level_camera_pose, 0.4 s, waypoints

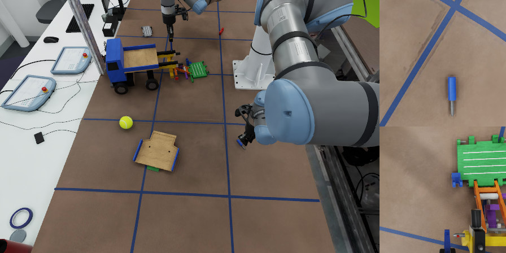R -117 808 1220, 0 100 0, 18 0 -98, 9. L 280 920 554, 0 100 0, 87 0 49, 28. Camera 998, 0 82 57, 100 0 0
R471702555500600500518500402009 L570730389500600500587500549028

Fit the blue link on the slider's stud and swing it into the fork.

R471702552500600500519500402000 L570730389500600500587500549029
